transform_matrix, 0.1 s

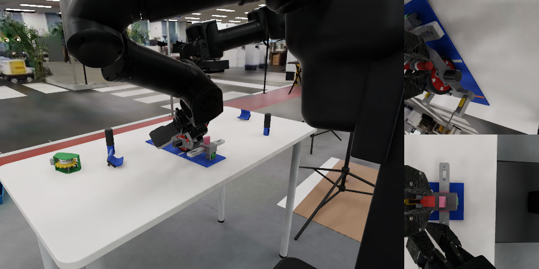R 378 10 123, -19 0 -98, -3 100 1, 17. L 395 59 79, 63 -49 -61, 70 2 71, 15. Camera -232 644 403, 65 -68 -34, -72 -70 0
right matrix: -0.982 -0.029 -0.186 0.378 -0.030 1.000 0.000 0.010 0.186 0.006 -0.983 0.123; gripper: 0.017
left matrix: 0.334 0.704 0.627 0.395 0.871 0.023 -0.490 0.059 -0.360 0.710 -0.605 0.079; gripper: 0.015

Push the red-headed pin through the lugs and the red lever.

right matrix: -0.982 -0.029 -0.186 0.378 -0.029 1.000 -0.001 0.010 0.186 0.005 -0.983 0.123; gripper: 0.000
left matrix: 0.335 0.704 0.627 0.395 0.870 0.024 -0.492 0.053 -0.361 0.710 -0.604 0.079; gripper: 0.000
